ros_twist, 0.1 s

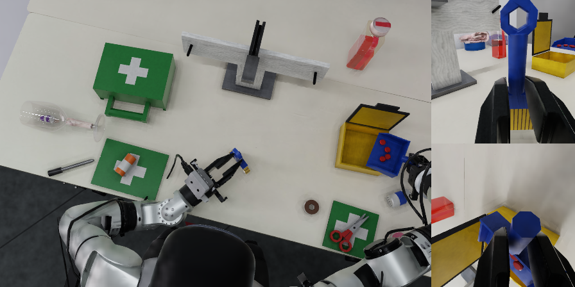R 358 -355 85, 61 12 -79, -77 -17 -62, 14. L 267 5 87, 78 -62 12, -62 -78 0, 14. Camera 74 -2 940, 25 6 -97, 24 -97 0

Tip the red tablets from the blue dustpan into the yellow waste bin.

right_twist: {linear: {x: 0.003, y: -0.004, z: 0.008}, angular: {x: -0.01, y: -0.02, z: -0.02}}
right_gripper: {position: 0.000}
left_twist: {linear: {x: 0.000, y: 0.000, z: 0.000}, angular: {x: 0.00, y: 0.00, z: 0.00}}
left_gripper: {position: 0.000}
